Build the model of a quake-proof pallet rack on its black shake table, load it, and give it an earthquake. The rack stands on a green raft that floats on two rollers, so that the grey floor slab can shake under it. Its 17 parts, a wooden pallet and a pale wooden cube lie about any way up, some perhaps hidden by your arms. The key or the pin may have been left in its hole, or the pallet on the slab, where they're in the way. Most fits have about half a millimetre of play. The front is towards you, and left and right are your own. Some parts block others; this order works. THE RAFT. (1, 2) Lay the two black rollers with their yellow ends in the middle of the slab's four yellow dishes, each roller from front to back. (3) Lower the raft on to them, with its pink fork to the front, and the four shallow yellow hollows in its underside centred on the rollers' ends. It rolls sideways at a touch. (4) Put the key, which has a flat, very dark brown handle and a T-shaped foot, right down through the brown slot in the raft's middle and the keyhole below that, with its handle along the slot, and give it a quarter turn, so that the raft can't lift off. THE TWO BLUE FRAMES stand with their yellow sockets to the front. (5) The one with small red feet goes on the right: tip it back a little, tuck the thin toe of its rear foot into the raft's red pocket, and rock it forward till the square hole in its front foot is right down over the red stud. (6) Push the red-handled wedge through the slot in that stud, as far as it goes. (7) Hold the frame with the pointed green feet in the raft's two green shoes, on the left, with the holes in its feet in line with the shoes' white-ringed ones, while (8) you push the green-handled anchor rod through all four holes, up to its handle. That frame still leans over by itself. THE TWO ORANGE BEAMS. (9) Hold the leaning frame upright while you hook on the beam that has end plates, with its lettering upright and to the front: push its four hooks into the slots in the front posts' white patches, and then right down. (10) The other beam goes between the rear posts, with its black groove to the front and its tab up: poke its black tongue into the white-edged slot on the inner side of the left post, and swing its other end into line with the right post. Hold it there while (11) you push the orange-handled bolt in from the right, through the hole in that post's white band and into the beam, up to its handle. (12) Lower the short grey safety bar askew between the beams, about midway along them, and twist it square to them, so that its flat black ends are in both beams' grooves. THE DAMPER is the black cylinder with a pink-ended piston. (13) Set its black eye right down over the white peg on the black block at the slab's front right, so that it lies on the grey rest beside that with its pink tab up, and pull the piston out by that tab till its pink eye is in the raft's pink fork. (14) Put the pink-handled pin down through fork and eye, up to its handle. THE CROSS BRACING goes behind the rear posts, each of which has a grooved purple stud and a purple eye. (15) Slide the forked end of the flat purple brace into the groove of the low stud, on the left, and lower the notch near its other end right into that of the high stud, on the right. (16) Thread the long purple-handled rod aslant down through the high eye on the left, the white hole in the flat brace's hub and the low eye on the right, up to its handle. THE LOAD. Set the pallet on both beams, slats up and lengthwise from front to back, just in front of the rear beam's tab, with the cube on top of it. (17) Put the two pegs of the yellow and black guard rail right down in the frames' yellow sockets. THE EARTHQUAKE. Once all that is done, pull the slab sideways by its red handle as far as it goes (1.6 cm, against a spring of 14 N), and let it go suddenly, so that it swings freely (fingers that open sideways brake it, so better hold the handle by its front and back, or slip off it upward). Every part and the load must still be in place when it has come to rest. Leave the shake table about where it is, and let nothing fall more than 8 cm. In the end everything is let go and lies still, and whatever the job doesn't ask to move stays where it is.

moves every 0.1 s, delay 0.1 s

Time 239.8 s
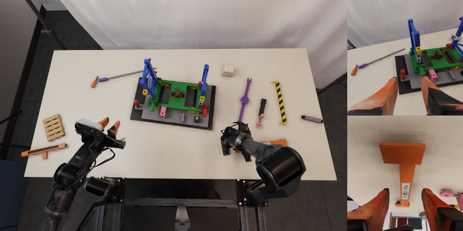C570 R578736298557582503492501600048 L441675306525550583596501471030

hold
R504505500500501500500
R507509500501502500500
R510512501
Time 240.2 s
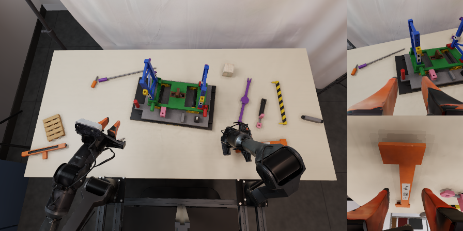C570 R578737298557582503493501600048 L441675306525550583596501471030

R511514502
R511515502
R511515502
R508512502
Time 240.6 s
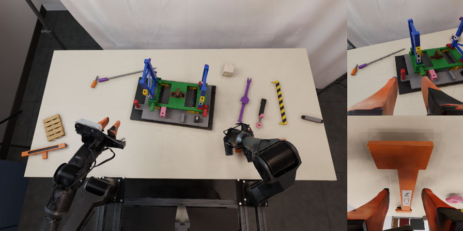C570 R582741298557582503495501600048 L441675306525550583596501471030

R506509502500499500500
R503505501
R501503500
R500502500
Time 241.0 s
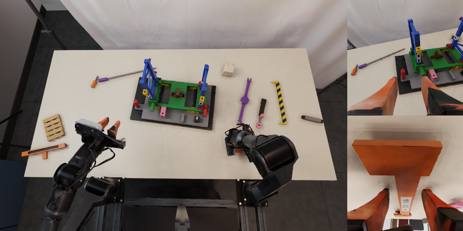C570 R584744299558582503494501600048 L441675306525550583596501471030

hold
R500502499500500500460
R500502499500500500460
R499502500500500501466
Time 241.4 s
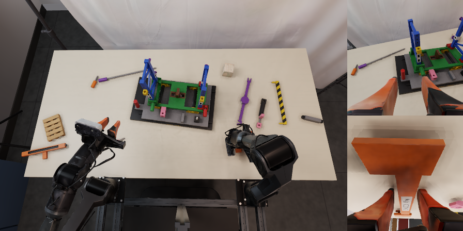C570 R585744299558581503494501600035 L441675306525550583596501471030

R498502500500500501482
R498502500500500501482
R498501500500500501482
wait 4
R499491501 L507495500501503501514
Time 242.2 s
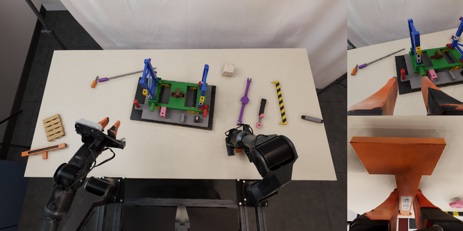C570 R585744299558581503494501600020 L441675306525550583596501471030

R499482502501501500490 L514490500502507502514
R497471503 L526481496504513503507
R499461503502502500490 L534474493506517503500
R489458504507508504490 L542469488508521504500
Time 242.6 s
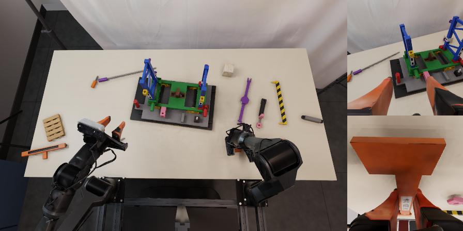C570 R583741299556583503494500600020 L447671305532547582592503462043

R478458505512514509490 L545467485509523505500
R464459506517519517490 L547464482510523504500
R454459506519522522490 L547463480511523503500
R447459504519522526490 L544467480509521501500
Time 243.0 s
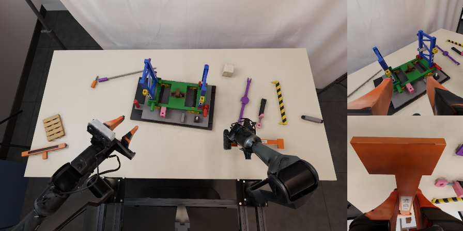C570 R575729301545589508509486599020 L462659299553539576579512439043

R444459502517522528490 L541472480508519500500
R441457502515520531490 L536479483506516500500
R439455502514518533490 L533484485504513500500
R438452500512516534490 L525495492502509501500
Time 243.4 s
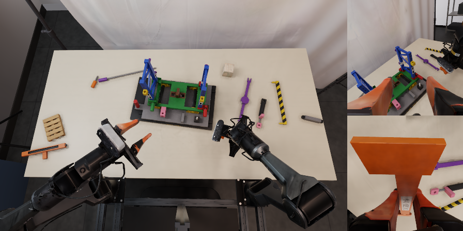C570 R557718303518597519538476589020 L474651293568533566564516425043

R439450497511515535490 L518503496500506502500
R440447495509513535490 L510504499499503501500
R440445494508512536490 L507504500
R440441494506511537490 L504503501
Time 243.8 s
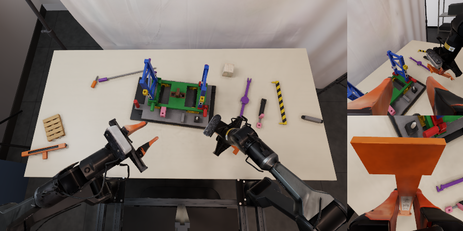C570 R538705302487595528560485579020 L479650291572533561559517421043

R441438493505510537490 L504503501
R443434492504509538490 L504503502
R445432492503508538490 L503504502
R448429492502508539490 L502503501
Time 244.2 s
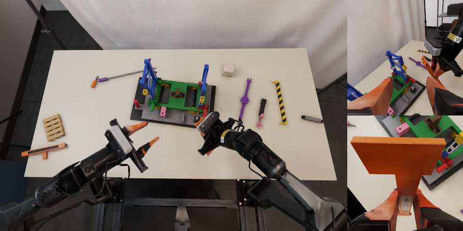C570 R522692300460585534570504571020 L479650291572533561559517421043

R450427492501507539490 L501501501
R453426493499508539490
R456426495497508539490
R462430496496507537490
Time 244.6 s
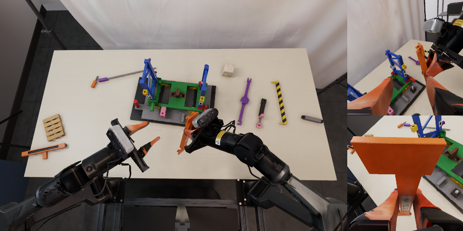C570 R504673298432562539569536563020 L480651291572534561559517421043

R467434498496506535490
R475442498497505529490
R481449499497505525490
R488461500498504518490
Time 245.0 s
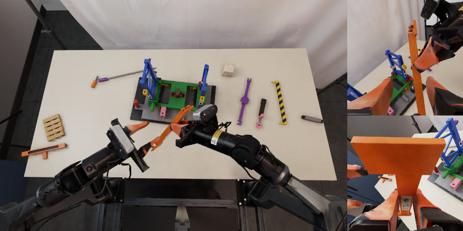C570 R494657298418539542557561555020 L480651291572534561559517421043

R494471502499504514490
R497479500501502509490
R499483499501500506490
R499486497502499503490
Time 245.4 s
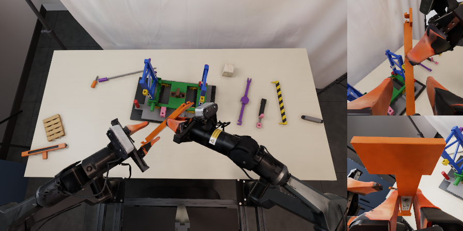C570 R492651300416530545552569550020 L480651291572534561559517421043

R499488496502499502490
R500488497502499502490
R501488497502499502490
R500488497503499502490
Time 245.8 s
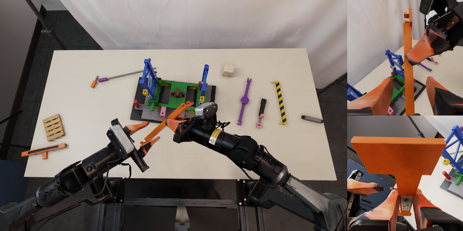C570 R492651300416529545551570550020 L480651291572534561559517421043

R500491497
R501493497
R501495498
R501496499
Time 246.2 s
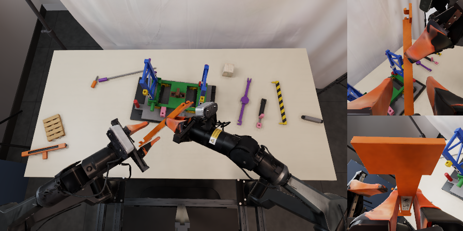C570 R491649299415528545550570551020 L480651291572534561559517421043

R501498499
hold
hold
hold
